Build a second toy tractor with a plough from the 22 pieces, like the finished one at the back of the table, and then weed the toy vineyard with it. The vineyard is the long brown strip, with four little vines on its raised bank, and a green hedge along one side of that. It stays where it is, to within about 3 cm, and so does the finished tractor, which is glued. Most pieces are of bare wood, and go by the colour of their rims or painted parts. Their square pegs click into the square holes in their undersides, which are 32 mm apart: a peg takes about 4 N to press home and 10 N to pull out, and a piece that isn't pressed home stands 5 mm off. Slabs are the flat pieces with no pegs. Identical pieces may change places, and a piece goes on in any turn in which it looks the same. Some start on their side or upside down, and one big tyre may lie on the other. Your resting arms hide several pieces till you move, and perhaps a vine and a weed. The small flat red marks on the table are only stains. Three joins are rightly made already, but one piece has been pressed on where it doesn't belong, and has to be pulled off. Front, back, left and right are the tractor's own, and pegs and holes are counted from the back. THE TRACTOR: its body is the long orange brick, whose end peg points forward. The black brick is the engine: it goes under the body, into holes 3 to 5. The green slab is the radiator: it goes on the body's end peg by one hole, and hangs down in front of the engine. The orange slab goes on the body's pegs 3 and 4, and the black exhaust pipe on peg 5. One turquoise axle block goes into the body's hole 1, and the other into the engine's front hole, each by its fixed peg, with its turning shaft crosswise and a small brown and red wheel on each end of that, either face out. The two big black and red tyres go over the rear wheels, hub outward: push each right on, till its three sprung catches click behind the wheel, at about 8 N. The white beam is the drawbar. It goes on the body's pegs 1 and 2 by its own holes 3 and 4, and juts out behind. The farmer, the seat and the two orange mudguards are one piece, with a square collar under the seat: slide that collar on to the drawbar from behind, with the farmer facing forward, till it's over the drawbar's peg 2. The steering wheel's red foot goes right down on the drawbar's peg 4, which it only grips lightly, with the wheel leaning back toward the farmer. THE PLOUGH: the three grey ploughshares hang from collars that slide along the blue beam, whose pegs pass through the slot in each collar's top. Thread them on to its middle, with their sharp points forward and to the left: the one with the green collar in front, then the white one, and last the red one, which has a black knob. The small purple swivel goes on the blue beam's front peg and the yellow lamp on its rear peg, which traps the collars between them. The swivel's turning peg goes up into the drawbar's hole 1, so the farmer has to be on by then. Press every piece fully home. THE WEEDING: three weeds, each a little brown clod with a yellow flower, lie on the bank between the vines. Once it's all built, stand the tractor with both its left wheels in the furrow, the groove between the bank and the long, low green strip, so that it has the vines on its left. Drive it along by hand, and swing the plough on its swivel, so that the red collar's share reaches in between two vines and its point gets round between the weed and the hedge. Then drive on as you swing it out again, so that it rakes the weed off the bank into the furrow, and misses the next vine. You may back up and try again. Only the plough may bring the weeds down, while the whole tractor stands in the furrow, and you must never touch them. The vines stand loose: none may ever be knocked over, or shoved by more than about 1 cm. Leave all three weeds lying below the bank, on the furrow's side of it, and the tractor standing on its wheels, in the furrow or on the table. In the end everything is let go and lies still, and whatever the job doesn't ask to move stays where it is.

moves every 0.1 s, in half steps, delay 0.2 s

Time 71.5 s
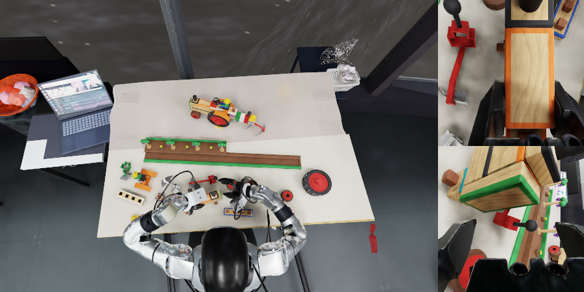C568 R497738298412542522473418550083e568720253 L480737285552583517533499406031e426701251

L499502506
L504504505
L497500507
L497498507
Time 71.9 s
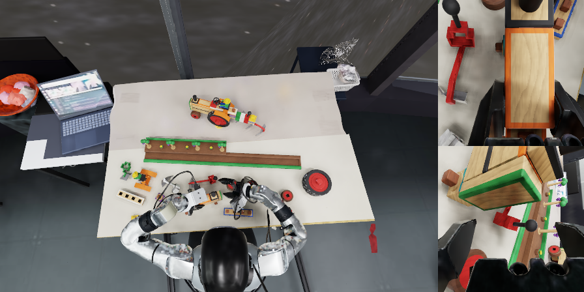C568 R497738298412542522473418550083e568720253 L480737284552583517532499405031e425699251

L496496508
L496496508
L496496508
L497496507
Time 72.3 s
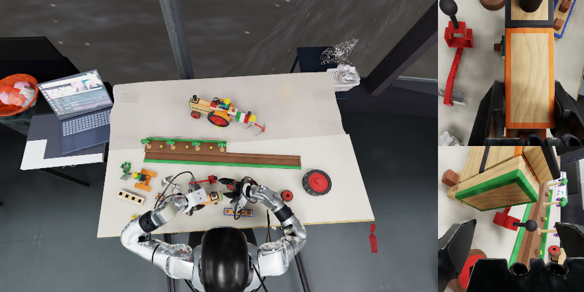C568 R497738298412542522473418550083e568720253 L481738284553583516532498405031e425699251

L498496504
L498498504
hold
hold
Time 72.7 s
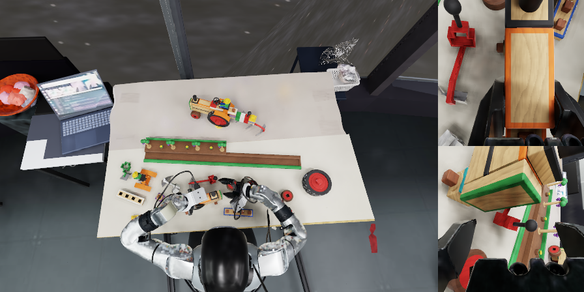C568 R497738298412542522473418550083e568720253 L480737285553583517533499406031e425699251

hold
hold
L494500505496500491490
L487502509490500480490
L482504513487498472490
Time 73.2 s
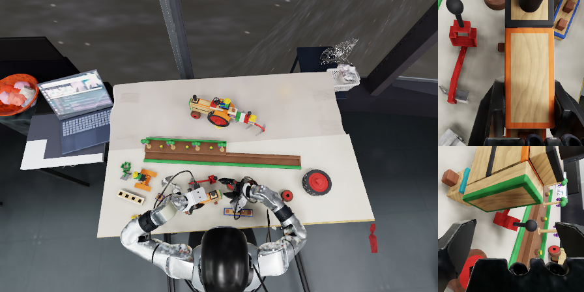C568 R497738298412542522473418550083e568720253 L480737285553583517533498406031e425699251

L487498517490500473490
L491496514494500482490
L491498511495500484490
L492500506493502483490
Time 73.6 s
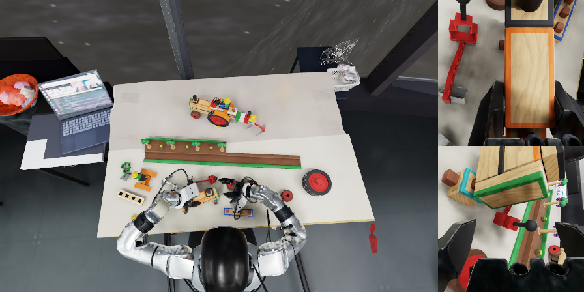C568 R497738298412542522473418550083e568720253 L477738287564576512534486407031e423698246

L489502508491500481490
L493502507495500486490
L499506498497502492490
L502506496
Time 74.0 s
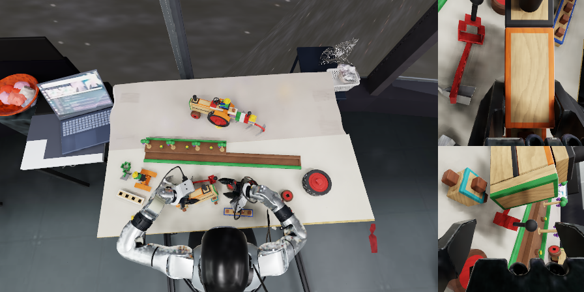C568 R497738298412542522473418550083e568720253 L475738289570570510533480408031e423699245

L504506495
L504506495
L504504495
L504502495
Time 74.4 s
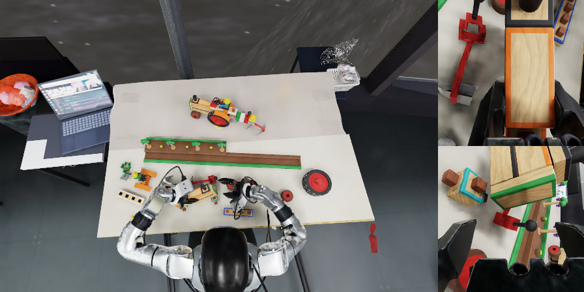C568 R497738298412542522473418550083e568720253 L474739290571569509532479408031e423700245

L504500495
L504500495
L504500495
L503500498
hold
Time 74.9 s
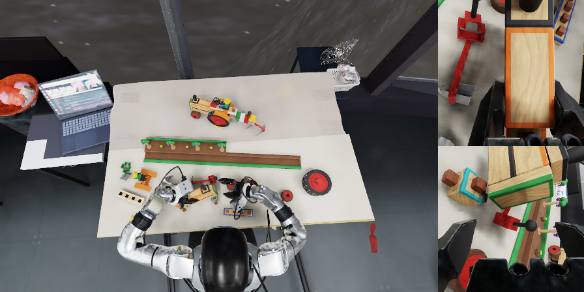C568 R497738298412542522473418550083e568720253 L474740289571569509532479408031e423700245

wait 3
L502498496
L505498494499502496490
L504502495
L502506499
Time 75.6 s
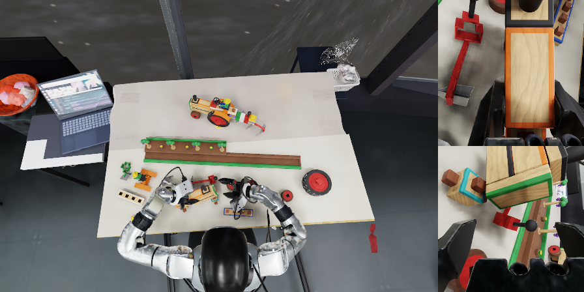C568 R497738298412542522473418550083e568720253 L475740289572569508531478408031e423700244

L498508501
L496512501
L499510498
L502508496
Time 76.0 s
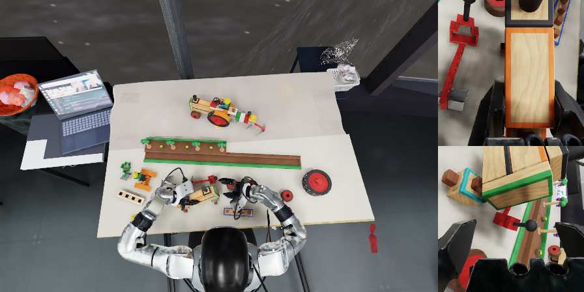C568 R497738298412542522473418550083e568720253 L476740288574567507530477407031e423701244

L505502496502498506490
L505500494503498510490
L510496493507498520490
L510492493512498526490
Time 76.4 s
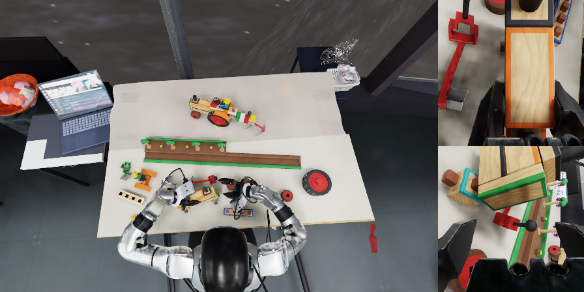C568 R497738298412542522473418550083e568720253 L477741288572569508531479407031e423701244

L511494492511500529490
L509498491510500527490
L506500491508498521490
L503506490504498519490
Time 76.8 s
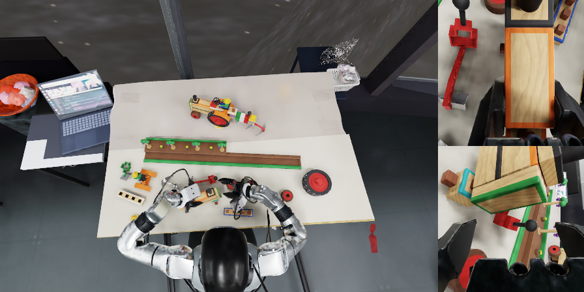C568 R497738298412542522473418550083e568720253 L479738287562577514532491406031e424699247

L501506494505498516490
L499506496501498512490
L495508496499498506490
L495508496
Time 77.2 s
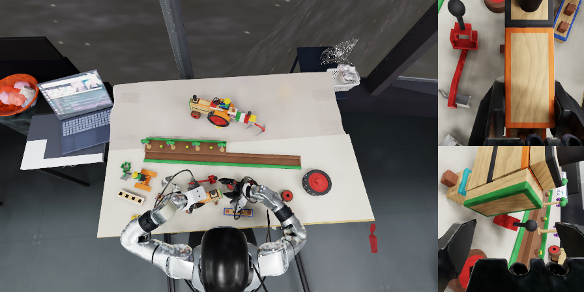C568 R497738298412542522473418550083e568720253 L481738286555582517533499405031e425699250

L494508499
L494508499
L493508497
L495508496
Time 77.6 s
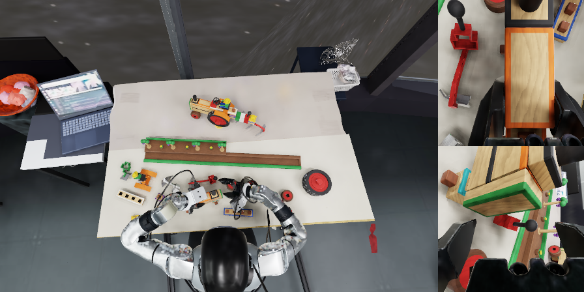C568 R497738298412542522473418550083e568720253 L481738286554582518533499405031e425699251

L496508498
L496506498
L496506498
L496506498
L496506498
L496496498
L496488498
L496482498
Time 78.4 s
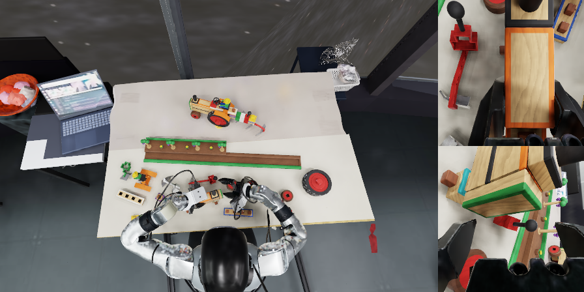C568 R497738298412542522473418550083e568720253 L481738286554582518532499405031e425699251

L498478501
L506478505
L506486508506500498490
L506494508506500498490e497486500
